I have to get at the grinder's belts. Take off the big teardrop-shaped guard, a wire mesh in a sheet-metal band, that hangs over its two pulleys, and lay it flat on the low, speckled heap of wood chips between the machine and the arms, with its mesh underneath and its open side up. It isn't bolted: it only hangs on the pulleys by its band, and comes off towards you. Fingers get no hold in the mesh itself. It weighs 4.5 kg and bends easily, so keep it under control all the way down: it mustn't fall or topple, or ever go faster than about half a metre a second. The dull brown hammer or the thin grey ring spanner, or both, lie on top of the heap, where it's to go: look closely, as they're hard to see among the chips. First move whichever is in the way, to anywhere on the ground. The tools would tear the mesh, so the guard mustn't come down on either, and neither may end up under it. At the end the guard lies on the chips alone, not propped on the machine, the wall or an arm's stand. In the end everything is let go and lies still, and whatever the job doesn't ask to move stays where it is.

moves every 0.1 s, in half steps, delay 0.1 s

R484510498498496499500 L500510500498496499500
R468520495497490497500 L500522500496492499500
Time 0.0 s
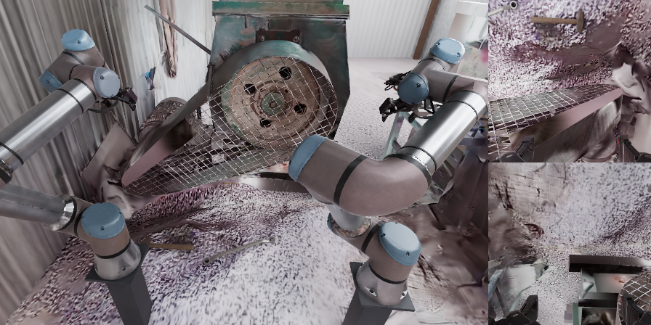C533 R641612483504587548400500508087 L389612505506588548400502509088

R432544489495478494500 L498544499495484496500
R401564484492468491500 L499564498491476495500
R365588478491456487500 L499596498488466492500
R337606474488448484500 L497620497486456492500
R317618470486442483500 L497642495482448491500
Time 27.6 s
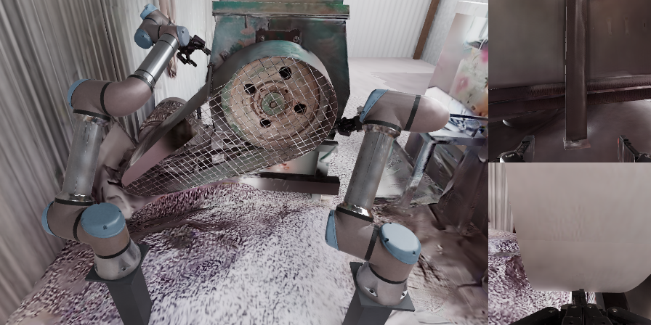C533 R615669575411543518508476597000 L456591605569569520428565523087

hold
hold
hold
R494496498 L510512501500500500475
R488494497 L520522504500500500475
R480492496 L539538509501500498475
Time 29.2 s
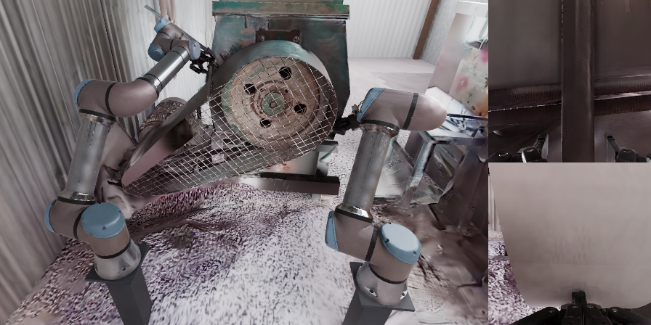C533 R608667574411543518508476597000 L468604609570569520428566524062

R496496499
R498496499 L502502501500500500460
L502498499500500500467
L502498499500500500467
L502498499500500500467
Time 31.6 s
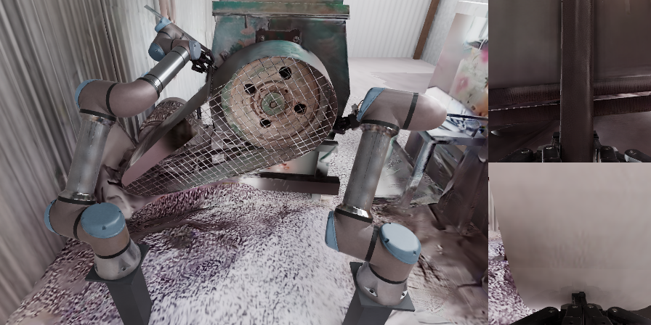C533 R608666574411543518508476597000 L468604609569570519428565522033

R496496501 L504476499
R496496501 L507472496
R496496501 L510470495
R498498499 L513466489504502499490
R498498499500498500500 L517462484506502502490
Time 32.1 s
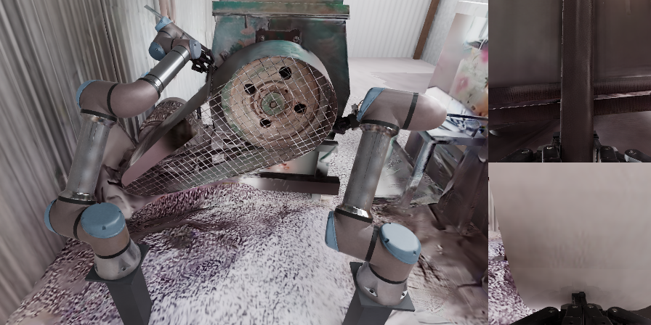C533 R608666574411543518508476597000 L468604609568570519427565522033

R501500498 L521458477508500502490
R501502498499496502500 L523456471510500503490
R502504499499494502500 L524452461510500501490
R502508499499494502500 L525452455513500499490
R501510498501492502500 L523456450513500499490
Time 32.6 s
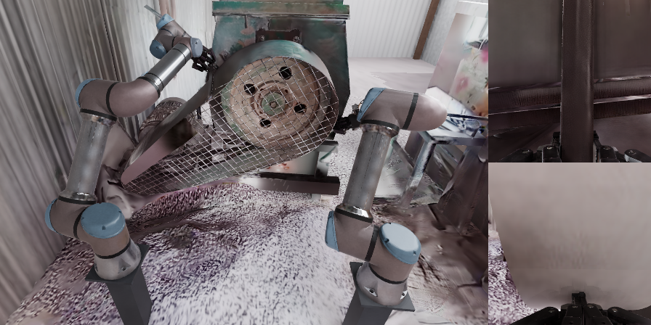C533 R609666573411543516506476597000 L470602607566572521425562522033

R501510496501492502500 L519460447515500498490
R501508498503494503500 L516464453513500498490
R499510498503492503500 L512468451513498498490
R499510498506492502500 L510472451513498498490
R499508498504494501500 L509474453511498497490
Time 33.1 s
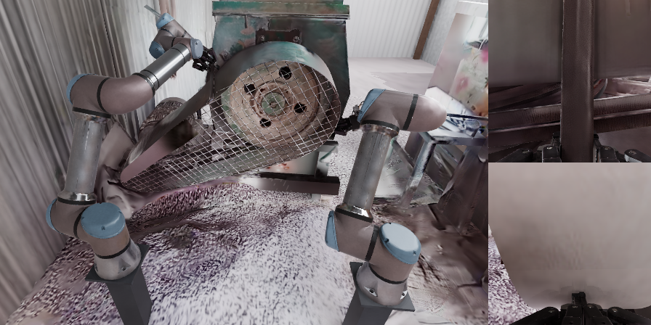C533 R610668573410542514504476597000 L471601601565571525424561524033

R499508498506494502500 L508476450514498496490
R498508499506494502500 L506478450514500496490
R500506500506494502500 L505478454514500496490
R500508500506494502500 L506478452514500496490
R501508498506494502500 L506478450514500496490
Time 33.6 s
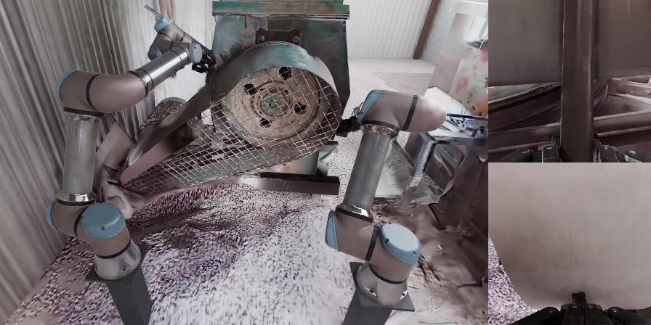C533 R610669572410542512500473596000 L471601595565570529424560525033

R501508498506494502500 L506478452514498496490
R501508496504494501500 L506478450512498495490
R501508496504494499500 L507480448512498495490
R501506496504494499500 L506480452512498495490
R502508494504494499500 L506480450512498495490
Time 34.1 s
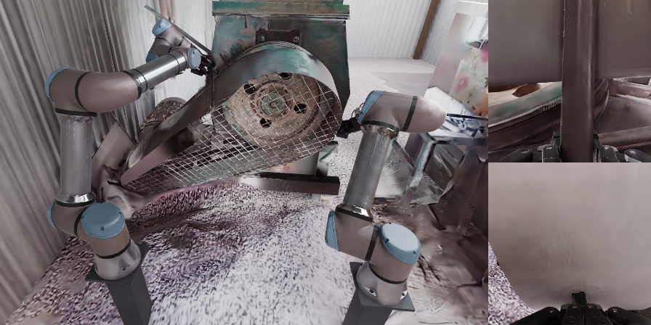C533 R611670571410541510497471596000 L471602588565569533424559527033

R500508492506496502500 L506480450512498495490
R501508490506496502500 L507482448512498495490
R501508488506496502500 L507482446512498495490
R499508487504494501500 L507482446512498495490
R499508487504494501500 L507482446512498495490
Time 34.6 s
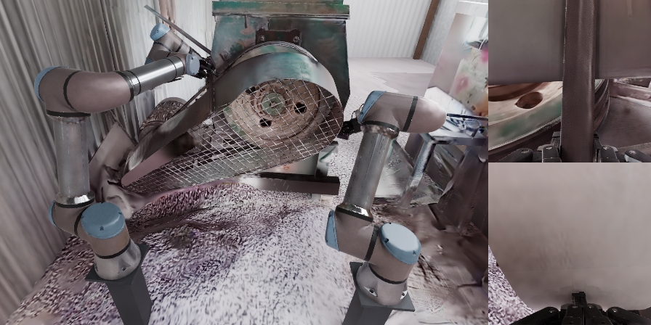C533 R611671570409541509495468595000 L471603582564567537424558527033

R499506489504494501500 L507480452511500497490
R499506489504496501500 L507482452511500497490
R501508488504496501500 L507482452511500497490
R501508488 L508484450511500497490
R500508485504496501500 L506484450511498497490
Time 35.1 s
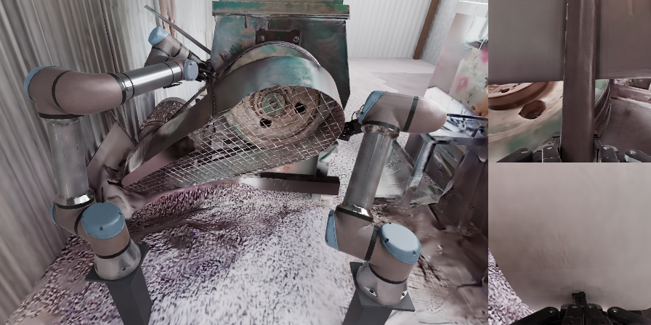C533 R612672568409541508493466594000 L471604575564565541423557529033

R500506485504496501500 L506484450510498495490
R501504484504494501500 L507482448510498495490
R501504484504494501500 L507482448510498495490
R501502484506494502500 L507482448512498495490
R498502485504496501500 L505482454509498496490
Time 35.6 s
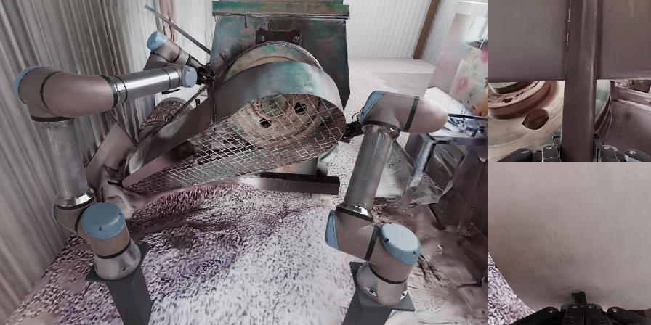C533 R612674566409540506491464593000 L471605568564564544423557529033

R498502485504496501500 L506482452509498496490
R499502483504496501500 L506482452509498496490
R499502483504496501500 L506484450509498496490
R499502481504496501500 L507484448509498496490
R499502481506496500500 L507484448509498496490
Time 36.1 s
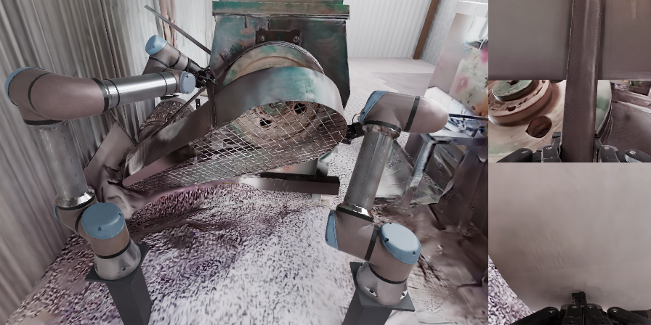C533 R613674564408540505489462592000 L472606561563562547423556529033

R499502481504496499500 L506484450509498496490
R499502481504496499500 L506484450509500496490
R499502481504496501500 L508484450510500495490
R499502481506496502500 L509486448510500495490
R499502481506496502500 L509486448510498495490
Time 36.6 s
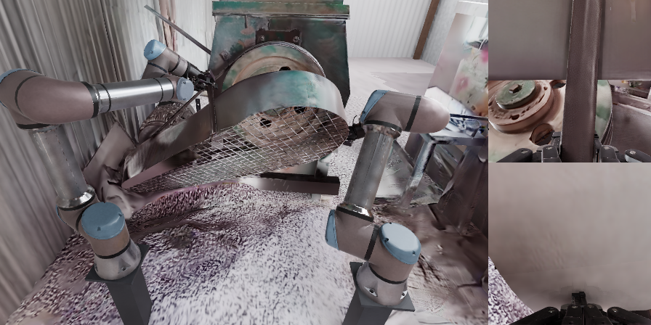C533 R613675561408540504487460591000 L472608554562561549422555530033

R498502479506496502500 L507484448509498496490
R497502480504496501500 L506484450509498496490
R498502479504496501500 L506484450509498496490
R498502479 L508486450509498496490
R500502479504496501500 L509486448509498496490
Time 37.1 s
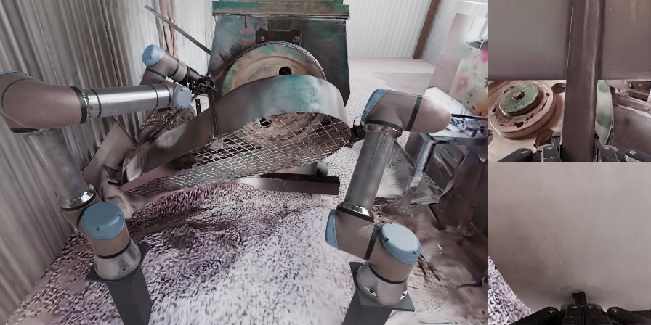C533 R613676558408539504485457589000 L472609547561559552422555530033

R500502479504496501500 L509486448509498496490
R500502477504496501500 L509486448509498496490
R500502479504496501500 L508486450509500496490
R498504477 L508486450507500496490
R498506477504496501500 L508488450507500496490
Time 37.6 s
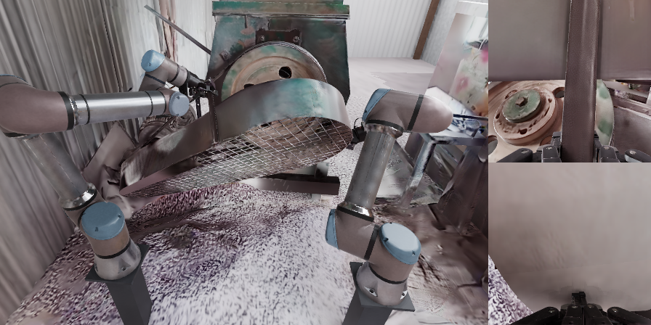C533 R614676555408539503484456588000 L473610540560558555421553530033

R499510475 L511488449507498496490
R499510475504496501500 L511488449507498496490
R501512475 L511490449507498496490
R501512475 L510490451507498496490
R501516475502496501500 L511492453507500498490
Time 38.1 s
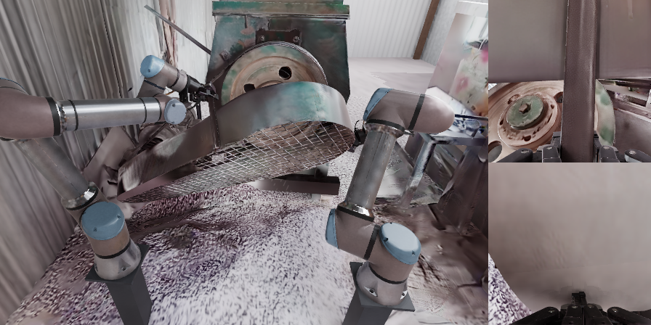C533 R614678552408539502482454587000 L474611533559557557421553530033

R501522473 L513494454507500498490
R500526471 L515494454507500498490
R501530469 L515496454
R501532467499496502500 L516496453504500499490
R502528471 L514494460
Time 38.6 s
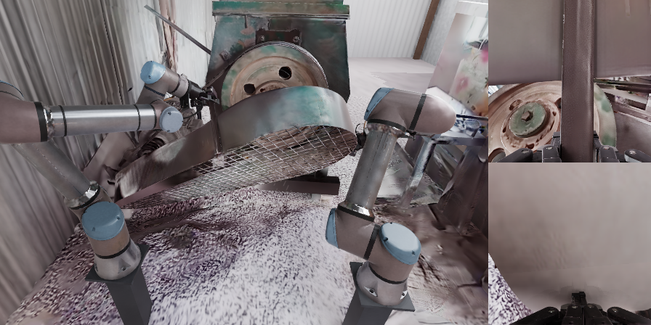C533 R615682548408538501481453587000 L475614526558557558420551531033

R501532475 L514496465
R500536479498498501500 L515500471504500501490
R500544479 L515504475
R499548481496498501500 L517504478
R499548481 L517506478504500501490
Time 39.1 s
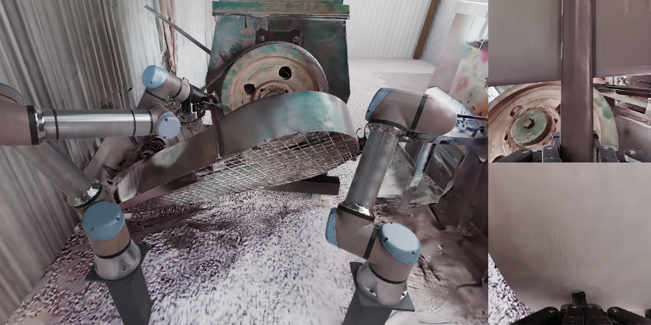C533 R615686544408538499480454586000 L477616521557557559419550531033

R501546482496498501500 L516504480
R500546485495498503500 L517502484
R499548489493498502500 L518504488502500501490
R500550494493498502500 L519504493
R499552496493498502500 L520506495502500501490
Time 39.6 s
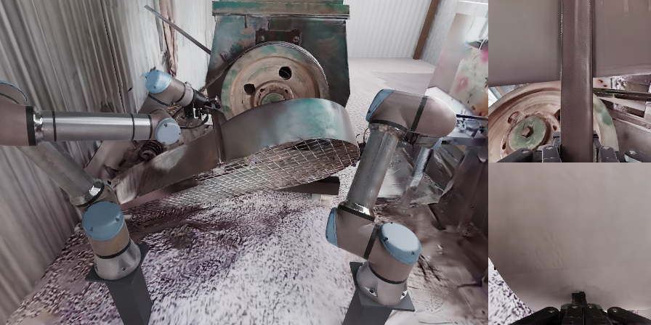C533 R616693542407538498480455587000 L479620519556558559418548531033

R499554496 L520508497502500501490
R499548498 L519506499504502501490
R499548498 L521506500
R498548499496498501500 L520508502504502501490
R498550499 L522508502
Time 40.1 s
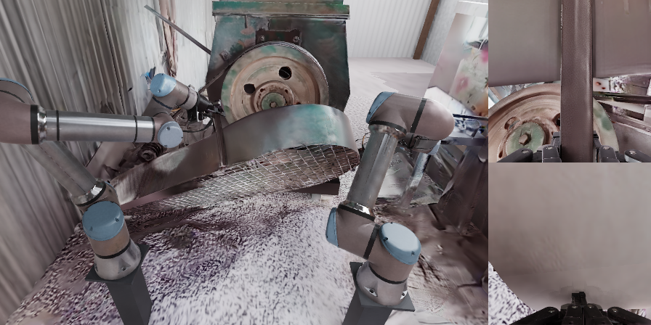C533 R616700542407537497479457588000 L481623518554560559417546531033

R498552499493498502500 L522510502502502501490
R498552501493498502500 L522510502501502502490
R496548501493498502500 L520508504
R495548503 L520508504
R495550503 L519506506504502501490
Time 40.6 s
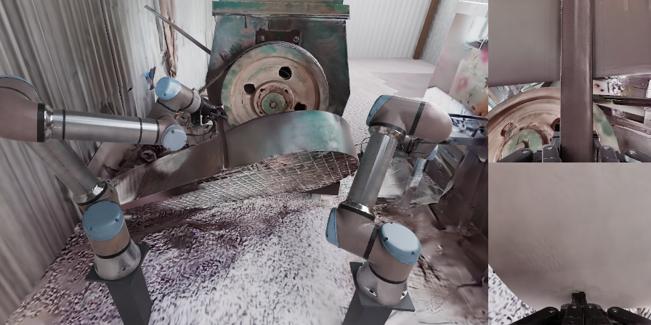C533 R617707542407537495479459589000 L484627519553561559415544531033

R495550503496498501500 L519506506
R495552503 L521508506504502501490
R495554503494498500500 L521508506
R495548503 L519506506502500501490
R495548503494498500500 L519508506502500501490
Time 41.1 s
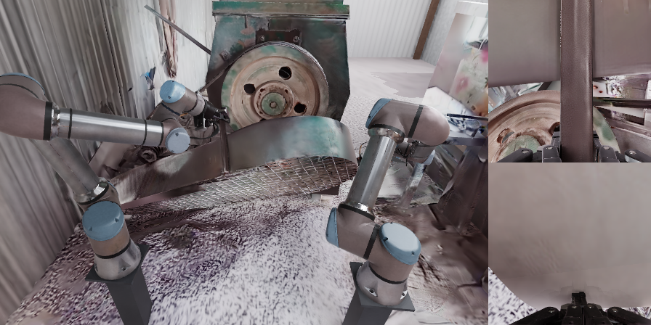C533 R617714543407537494479461589000 L486631520552562559415541531033

R494550505 L519508506502502501490
R494550505495498503500 L521508508502502501490
R494552505 L521508508504502501490
R494552505495498503500 L523510509504502501490
R494548505 L523506509
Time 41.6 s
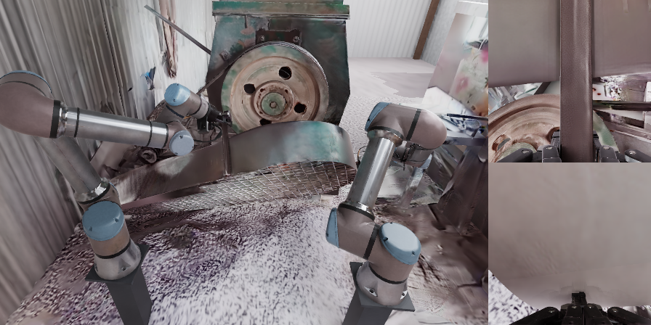C533 R617721543407536493478463590000 L488635521550563559414539531033

R494548505496498501500 L523508509502502501490
R494550505494498500500 L522508510
R494550505494498500500 L522510510502502501490
R494552505493498502500 L524508511502502501490
R493552504493498502500 L524508511504502501490
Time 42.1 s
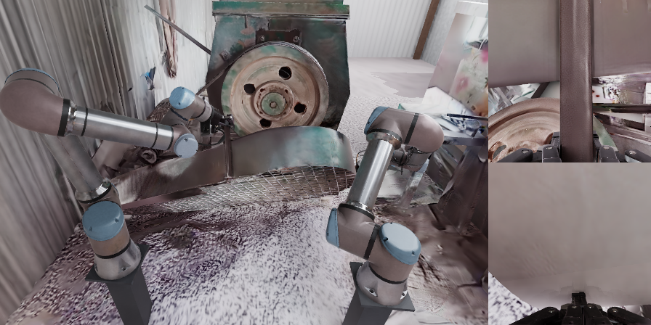C533 R617729544407536491478464591000 L490639522549565559413537532033

R493548504495498503500 L522504510
R493548504 L522504510504502501490
R492550506496498501500 L522506510
R492550506 L522506510502502501490
R494550507496498501500 L522506510
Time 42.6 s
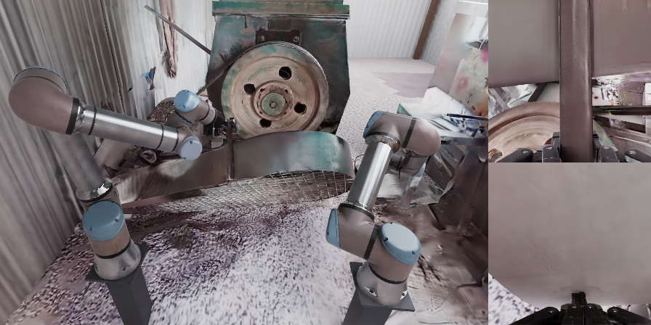C533 R617736545407535490477466591000 L492643524547566559412535532033

R494548507 L522504510502502501490
R494544505495498503500 L522502510
R493538504 L520498510
R493534502 L520498510504502499490
R493532502496498501500 L520496510
